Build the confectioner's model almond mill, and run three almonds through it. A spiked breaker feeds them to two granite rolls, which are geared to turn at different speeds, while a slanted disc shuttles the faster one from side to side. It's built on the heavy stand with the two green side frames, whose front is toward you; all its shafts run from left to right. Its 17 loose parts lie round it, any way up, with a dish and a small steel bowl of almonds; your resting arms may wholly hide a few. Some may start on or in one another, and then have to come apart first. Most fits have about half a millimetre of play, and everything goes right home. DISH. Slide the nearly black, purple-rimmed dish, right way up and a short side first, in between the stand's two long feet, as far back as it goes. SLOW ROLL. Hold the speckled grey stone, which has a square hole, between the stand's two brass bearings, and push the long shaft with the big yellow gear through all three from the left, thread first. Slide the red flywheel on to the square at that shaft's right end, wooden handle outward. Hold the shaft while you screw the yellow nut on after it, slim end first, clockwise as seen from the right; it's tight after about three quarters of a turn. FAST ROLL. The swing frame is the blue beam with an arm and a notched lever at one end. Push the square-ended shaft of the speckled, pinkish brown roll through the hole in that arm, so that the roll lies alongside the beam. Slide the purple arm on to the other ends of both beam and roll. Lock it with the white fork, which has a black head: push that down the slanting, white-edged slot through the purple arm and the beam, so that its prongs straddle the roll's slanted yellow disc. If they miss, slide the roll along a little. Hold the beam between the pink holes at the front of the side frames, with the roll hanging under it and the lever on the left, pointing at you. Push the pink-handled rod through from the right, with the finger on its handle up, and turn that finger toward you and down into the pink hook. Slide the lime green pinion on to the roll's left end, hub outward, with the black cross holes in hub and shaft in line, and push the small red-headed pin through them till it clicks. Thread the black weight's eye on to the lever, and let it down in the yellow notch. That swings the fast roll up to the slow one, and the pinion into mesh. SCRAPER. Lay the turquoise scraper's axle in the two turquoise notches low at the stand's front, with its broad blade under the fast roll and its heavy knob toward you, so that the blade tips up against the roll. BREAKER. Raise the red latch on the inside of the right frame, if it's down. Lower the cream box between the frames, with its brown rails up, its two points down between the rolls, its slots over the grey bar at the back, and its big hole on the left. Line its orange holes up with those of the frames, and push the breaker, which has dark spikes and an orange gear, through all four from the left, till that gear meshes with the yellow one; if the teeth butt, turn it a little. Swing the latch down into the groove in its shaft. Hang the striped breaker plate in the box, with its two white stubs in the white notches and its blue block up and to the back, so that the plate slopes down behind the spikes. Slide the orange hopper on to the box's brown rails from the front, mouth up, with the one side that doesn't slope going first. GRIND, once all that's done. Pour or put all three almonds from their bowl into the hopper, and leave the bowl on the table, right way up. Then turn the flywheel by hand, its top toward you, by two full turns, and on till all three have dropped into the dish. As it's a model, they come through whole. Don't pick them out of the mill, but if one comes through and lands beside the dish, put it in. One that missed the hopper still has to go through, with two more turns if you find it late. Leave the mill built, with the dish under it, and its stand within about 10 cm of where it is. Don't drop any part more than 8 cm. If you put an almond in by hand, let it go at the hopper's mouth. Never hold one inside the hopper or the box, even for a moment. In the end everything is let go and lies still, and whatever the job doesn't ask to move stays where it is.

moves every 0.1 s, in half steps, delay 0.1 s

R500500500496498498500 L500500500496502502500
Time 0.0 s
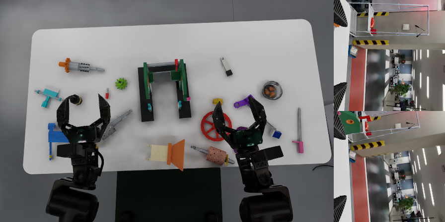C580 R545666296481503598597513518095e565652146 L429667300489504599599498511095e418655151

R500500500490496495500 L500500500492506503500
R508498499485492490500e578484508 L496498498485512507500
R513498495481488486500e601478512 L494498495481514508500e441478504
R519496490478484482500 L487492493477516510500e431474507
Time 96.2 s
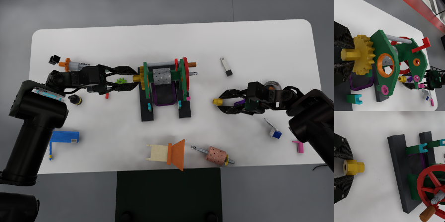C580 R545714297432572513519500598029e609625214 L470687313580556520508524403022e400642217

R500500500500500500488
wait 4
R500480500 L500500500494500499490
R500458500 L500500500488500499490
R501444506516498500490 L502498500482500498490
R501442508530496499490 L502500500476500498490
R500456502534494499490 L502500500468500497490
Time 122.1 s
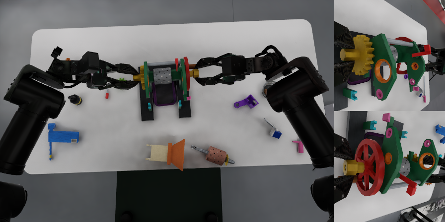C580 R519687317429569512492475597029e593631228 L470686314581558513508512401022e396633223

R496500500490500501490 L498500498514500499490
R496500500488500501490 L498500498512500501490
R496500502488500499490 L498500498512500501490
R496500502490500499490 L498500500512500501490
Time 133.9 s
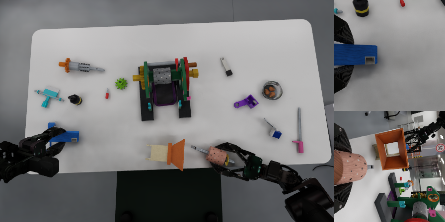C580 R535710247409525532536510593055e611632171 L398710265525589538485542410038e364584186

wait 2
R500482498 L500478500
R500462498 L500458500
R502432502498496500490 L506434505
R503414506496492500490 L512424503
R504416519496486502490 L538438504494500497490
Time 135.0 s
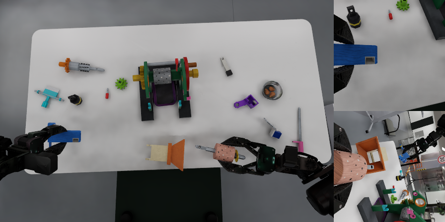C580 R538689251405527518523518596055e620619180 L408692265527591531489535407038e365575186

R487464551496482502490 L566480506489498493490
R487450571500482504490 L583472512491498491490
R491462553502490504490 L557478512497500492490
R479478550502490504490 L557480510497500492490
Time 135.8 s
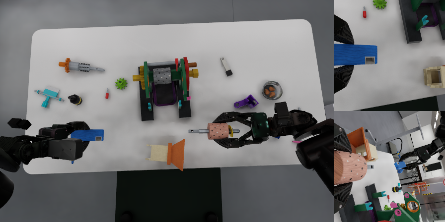C580 R529684269404526492499526597055e610633197 L432687265532593517495520402038e366598190

R449502525500490502490 L565480510493498493490
R433500526500488504490 L586476508491498489490
R456496520502492504490 L562480508497500492490
R463492512 L557482510497500492490
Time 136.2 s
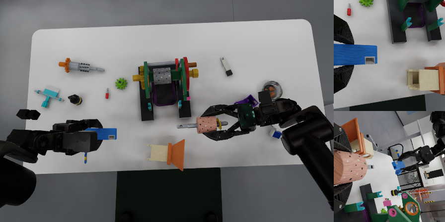C580 R520685272404525486493527596055e604637203 L444684265536593512498514401038e370614195

R461498506 L566482506491498493490
R449496503 L582480506491498491490e547570555
R464492502 L558482508497500494490
R474490501 L558484506495500493490
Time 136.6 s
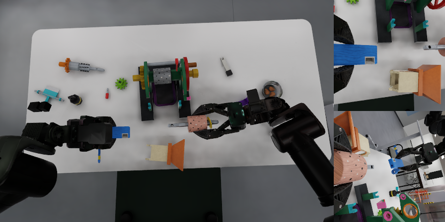C580 R513686272404525486493527596055e602639205 L456682266539592507501507400038e377624203

R476492504 L566482506491498493490
R470492501 L580480506491500491490
R478490502 L552486507496500496490
R490490503 L552486507494500495490
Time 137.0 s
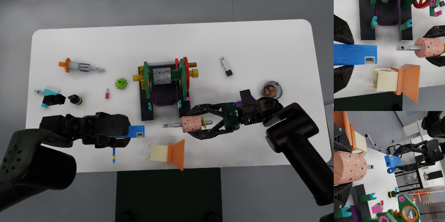C580 R509687271404525486493527596055e601640205 L467679266543590502502501400038e384629211

R496490504 L564484506489498493490
R496490504 L576482507489498493490
R496490504 L550486507494498495490
R496490504 L552486505493498493490
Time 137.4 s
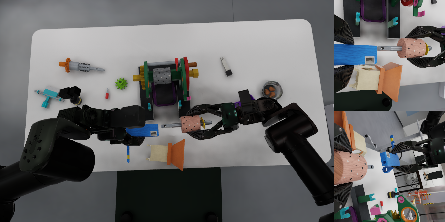C580 R509686271404525486493527596055e601640205 L478677266546589496504493400038e393632220

R498492504 L558486506489498493490
R500496502 L558486504491500493490
R500498502 L546488505492498495490
L530492503
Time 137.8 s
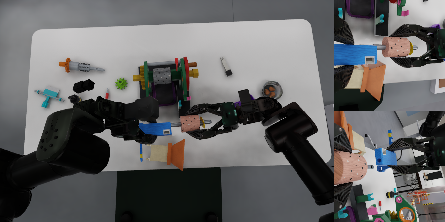C580 R509686272404525486493526596055e601640205 L489675267550586490506485401038e400634226

L526492505498500498490
L526492503498500496490
L524492502496500496490
L520494502
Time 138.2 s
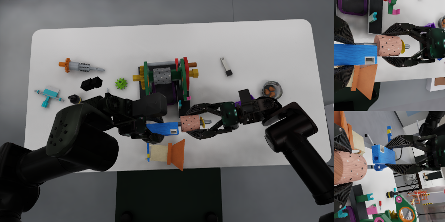C580 R509686272404525486493526596055e601640205 L493675267551585488506483402038e404635229

L518492504
L518492504498500498490
L518494504
L518494502
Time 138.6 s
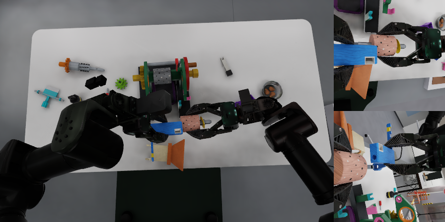C580 R509686272404524486493526596055e601640205 L496674267552585487507481402038e407635230

L512496501
L506496503
L502496504
L502496504
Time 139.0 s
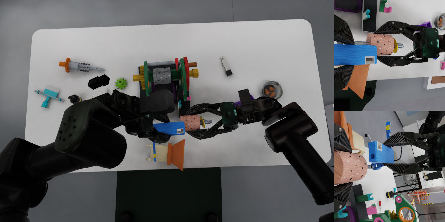C580 R509686272404524486493526596055e601640205 L497674267552585487506481402038e408635231

L504498502
L504496502
L502496502
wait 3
R496500496
R493502493
R487502493
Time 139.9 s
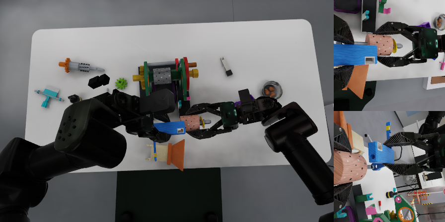C580 R508685272404524486493525596055e600640205 L497673267552585487506482402038e408635231

R485504492
R482504494
R484506494
R484504494
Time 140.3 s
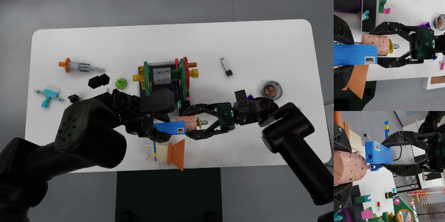C580 R505686271404524486493526596055e600641205 L497673267552585487506482402038e408635231

R484502496
R488502497
R494502497
hold
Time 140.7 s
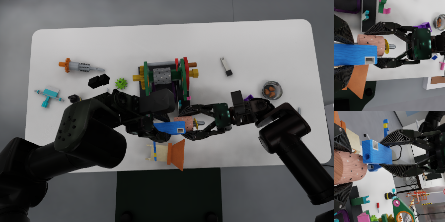C580 R503686271404524486493526596055e599641206 L497673267552585487506482402038e408635231

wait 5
R490498501
R480498500
R476498500
R480498498
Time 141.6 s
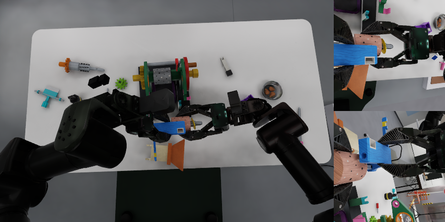C580 R499686271404524486493526596055e598642206 L497673267552585487506482402038e408635231

R484498498
R486500499
R488500499
R486500499
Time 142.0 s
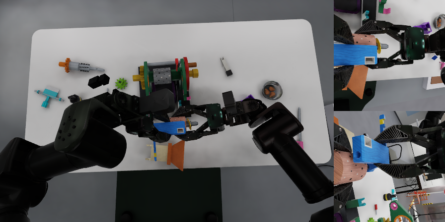C580 R497686271404524486493526596055e597643207 L497673267552585487506482402038e408635231

R486498499
R490498499
R496500500
hold
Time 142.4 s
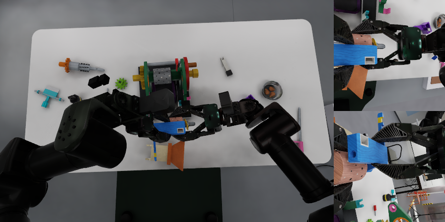C580 R495686270404524486493526596055e596643207 L497673267552584487506482402038e408635231

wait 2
R490500501
R482500500
R482500498502500500490
R486500499
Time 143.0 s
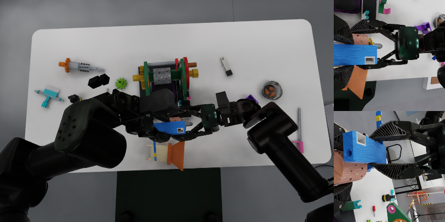C580 R492686270404525486493525596055e595644207 L497673268552585488506482402038e408635231

R490500499
R490500499
R488500499
R486500499
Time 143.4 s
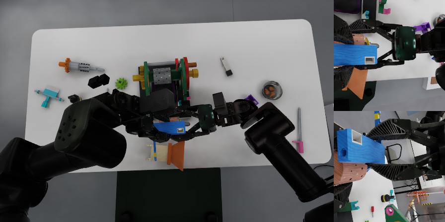C580 R490686270404524487493525597055e594644208 L497673268552585488506482402038e408635231

R492498499
hold
hold
hold
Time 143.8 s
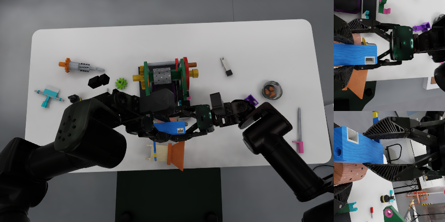C580 R489686270404525486493525597055e594645208 L497673267552585487506482402038e408635231

R500500500500500500520
R500500500500500500520
R500500500500500500516
R500502500500500498507
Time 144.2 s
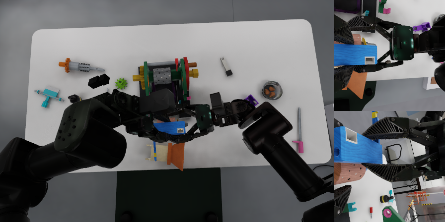C580 R489685270404524486493525597072e594645208 L497673267552585487506482402038e408635231

hold
hold
R502504498
R502504498
R512500501
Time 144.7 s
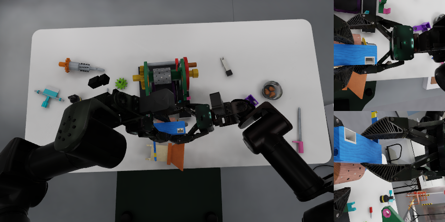C580 R489685270404525487493525597073e594644208 L497673267552585487506482402038e408635231

R522496502
R540490506
R552486507
R565494512500506500500
